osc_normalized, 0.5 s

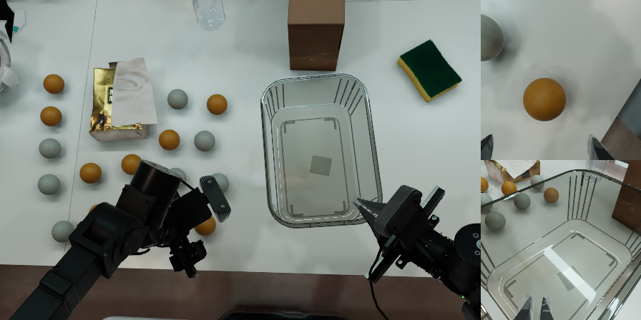R 267 -115 135, 59 71 -39, 77 -64 2, 6. L 236 163 78, 12 -24 -96, -88 -48 1, 59. Camera 150 9 845, 25 9 -96, 3 -100 -8

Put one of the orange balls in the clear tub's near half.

[0.001, -0.003, -0.006, 0.008, -0.013, 0.003, 0.86, 0.059, -0.050, -0.086, 0.002, 0.003, 0.001, -0.37]
